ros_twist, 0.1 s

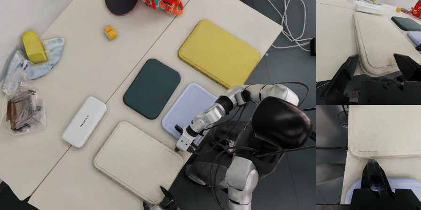R 197 151 11, 9 71 -70, 100 -5 7, 0. L 173 351 33, 85 -30 -44, -21 -95 24, 83. Camera 193 290 1217, 14 -19 -97, -82 -57 0

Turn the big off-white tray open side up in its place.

right_twist: {linear: {x: 0.006, y: 0.042, z: 0.000}, angular: {x: 0.04, y: -0.18, z: 0.08}}
right_gripper: {position: 0.000}
left_twist: {linear: {x: 0.002, y: 0.021, z: 0.111}, angular: {x: 0.46, y: -0.48, z: 0.18}}
left_gripper: {position: 0.083}
